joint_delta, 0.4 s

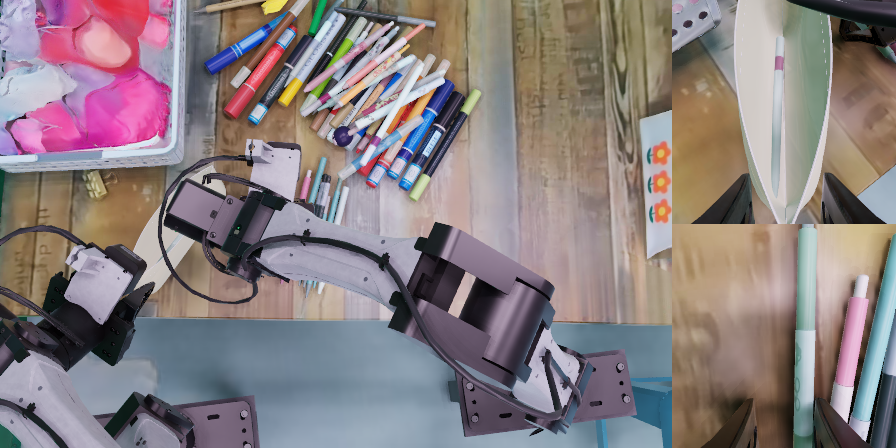R joints 58 116 76 -43 19 67, 255 72 14, 34 -8 -94, -19 -98 1, 29. L joints 45 60 30 -57 46 84, 184 242 86, 53 -48 -70, -66 -75 1, 34. Camera 38 24 1044, 19 -2 -98, -12 -99 0

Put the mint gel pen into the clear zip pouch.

R500496501499498501471 L500500500500500500489
